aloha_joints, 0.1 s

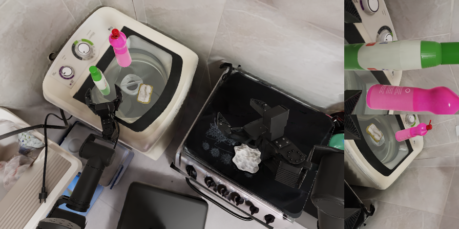R joints -44 -47 13 -125 -103 74 -33, 502 -106 291, 65 54 -52, 64 -77 0, 108. L joints 6 18 -1 -99 14 5 33, 532 435 49, 86 51 -7, 50 -86 -11, 108. Camera 246 20 899, 27 8 -96, 28 -96 0
[0.106, 0.313, -0.016, -1.729, 0.252, 0.090, 0.580, 1.00, -0.768, -0.824, 0.225, -2.183, -1.798, 1.291, -0.581, 1.00]

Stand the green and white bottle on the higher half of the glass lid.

[0.222, 0.310, -0.023, -1.890, 0.242, 0.130, 0.633, 1.00, -0.768, -0.824, 0.225, -2.183, -1.798, 1.291, -0.581, 1.00]
